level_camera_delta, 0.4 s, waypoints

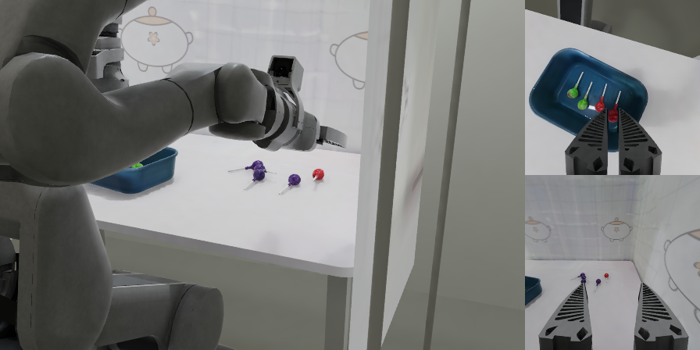R 80 288 1008, 32 38 87, 94 1 -35, 119. L -360 389 1302, -6 98 -17, -99 -4 12, 22. Camera 454, 0 33 94, 100 0 0

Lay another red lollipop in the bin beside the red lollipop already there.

R500500500500500500499 L495533500499501500489
